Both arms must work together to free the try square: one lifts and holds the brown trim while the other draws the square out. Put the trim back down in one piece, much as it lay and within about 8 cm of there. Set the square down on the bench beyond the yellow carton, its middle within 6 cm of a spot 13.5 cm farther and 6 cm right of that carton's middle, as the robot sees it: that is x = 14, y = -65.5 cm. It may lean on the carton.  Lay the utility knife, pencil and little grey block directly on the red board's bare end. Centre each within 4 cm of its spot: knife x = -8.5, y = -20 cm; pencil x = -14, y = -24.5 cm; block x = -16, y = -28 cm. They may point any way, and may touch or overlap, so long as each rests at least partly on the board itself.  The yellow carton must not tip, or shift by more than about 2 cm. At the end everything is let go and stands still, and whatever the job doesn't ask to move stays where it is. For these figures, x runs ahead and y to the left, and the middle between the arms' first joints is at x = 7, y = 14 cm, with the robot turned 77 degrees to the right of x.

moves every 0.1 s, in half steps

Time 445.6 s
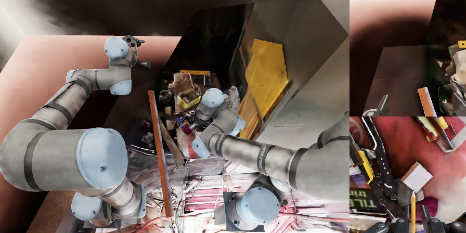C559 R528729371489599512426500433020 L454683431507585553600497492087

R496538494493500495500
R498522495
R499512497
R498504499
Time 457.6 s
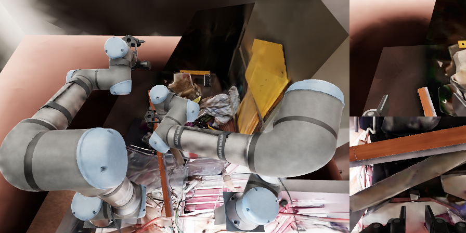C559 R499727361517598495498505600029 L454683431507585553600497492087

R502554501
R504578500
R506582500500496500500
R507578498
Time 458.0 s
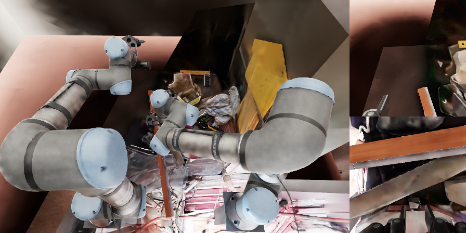C559 R499735361517598495497505600029 L454683431507585553600497492087

R509562499
R509548499
R506532500
R504520500
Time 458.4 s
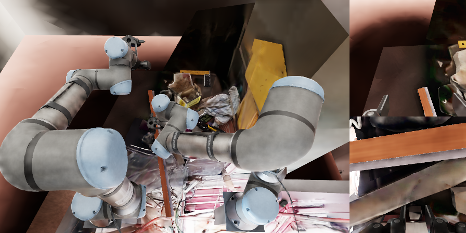C559 R499741360517598496496505600029 L454683431507585553600497492087

R504510501
R504506501
R504504501500502500471
R504502501500502500471
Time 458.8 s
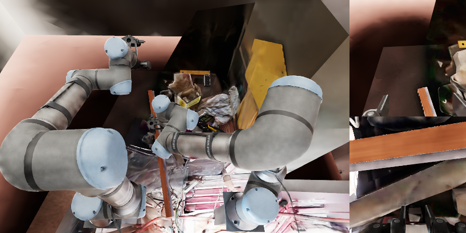C559 R500742360517598496496505600029 L454683431507585553600497492087

R502502501500502500471
hold
R501500498500500500483
R501500498500500500483
R501488498500500500483
R501478498
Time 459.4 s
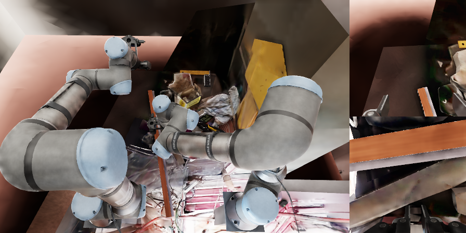C559 R500742361517598496497505600018 L454683431507585553600497492087

R504448500
R504420500
R527414502
R552418503502502501490
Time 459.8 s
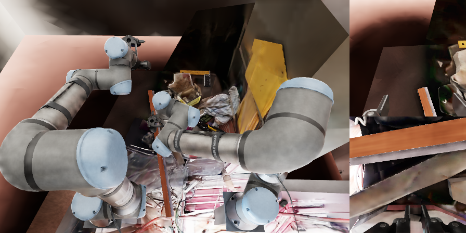C559 R501735360517598495497505600018 L454683431507585553600497492087

R597442502502506501490
R637464504502510501490
R672484503502512501490
R695494503503514499490
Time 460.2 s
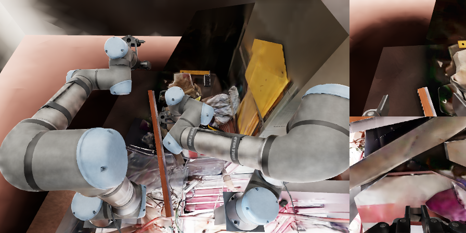C559 R516730361517598495501505600017 L454683431507585553600497492087

R708500503503514499490
R716504504504514500490
R719506503504514500490
R721506502504514500490
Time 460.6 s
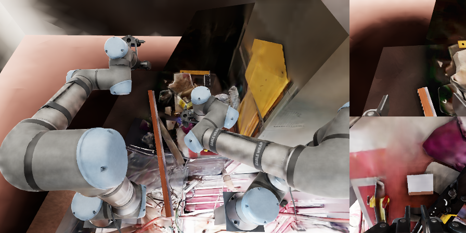C559 R542730362517598495507503600017 L454683431507585553600497492087

R715508502503514499490
R709510501502514501490
R675526501502512501490
R643542500502510501490
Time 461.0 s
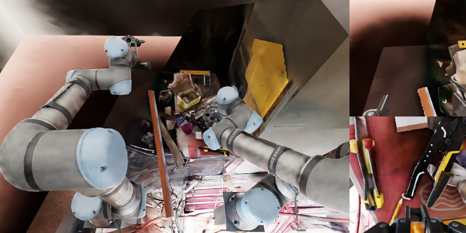C559 R567732362517598495513503599017 L454683431507585553600497492087

R597560498502506501490
R561576497
R535574498
R517568500
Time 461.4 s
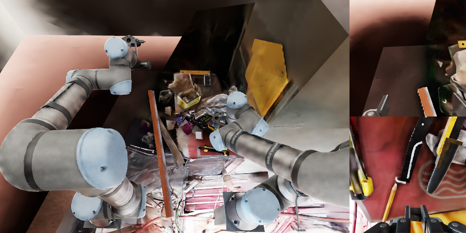C559 R576740362517599495515502599017 L454683431507585553600497492087

R508552501
R504540501
R502526501
R500516500
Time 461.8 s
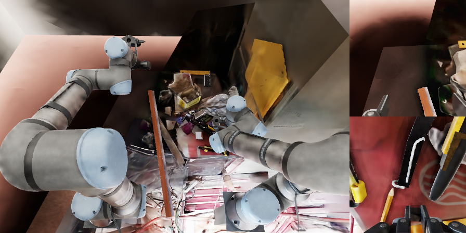C559 R577746362517599495515502599017 L454683431507585553600497492087

R500508500500500500514
R499502502500500500509
R499500502500500500510
R499500502500500500510
